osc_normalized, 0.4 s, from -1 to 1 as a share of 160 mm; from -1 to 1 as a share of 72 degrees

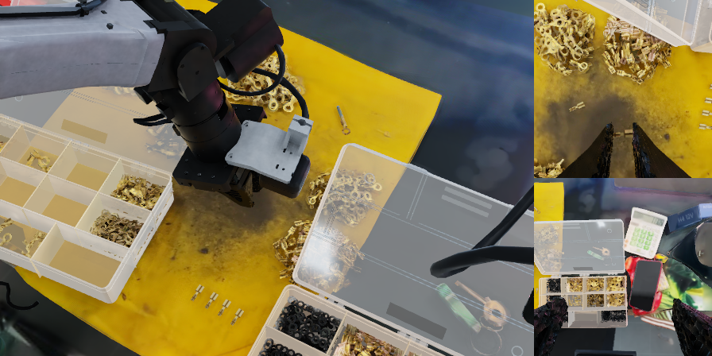R 281 -276 306, 47 1 -88, 1 -100 0, 94. L 352 72 62, 6 -33 -94, -99 -15 -1, 20. Camera 18 -161 739, 45 28 -85, 52 -86 -1

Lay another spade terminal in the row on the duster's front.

[0.000, 0.000, 0.000, 0.000, 0.000, 0.000, -1.00, -0.291, 0.054, 0.009, 0.082, 0.022, 0.082, 0.66]
